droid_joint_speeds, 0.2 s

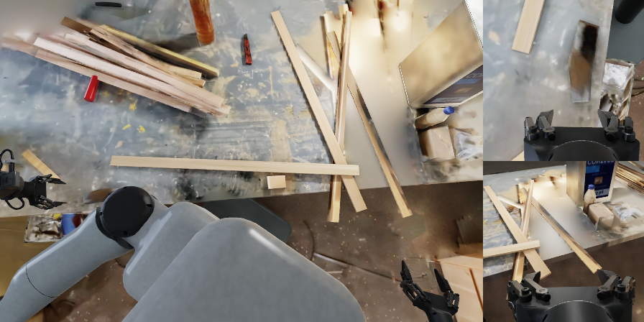R joints 42 -55 -65 123 54 -34 -51, 294 -469 245, 76 27 -59, 34 -94 0, 89. L joints 158 -73 -109 -101 -7 -19 74, -156 601 112, 12 -10 -99, -68 -74 -1, 71. Camera 111 12 972, 21 14 -97, 56 -83 0

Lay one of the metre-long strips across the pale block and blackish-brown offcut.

[0.00, 0.00, 0.00, 0.00, 0.00, 0.00, 0.00, 0.00, 0.07, 0.04, -0.01, 0.13, -0.08, -0.09, 0.00, 0.19]
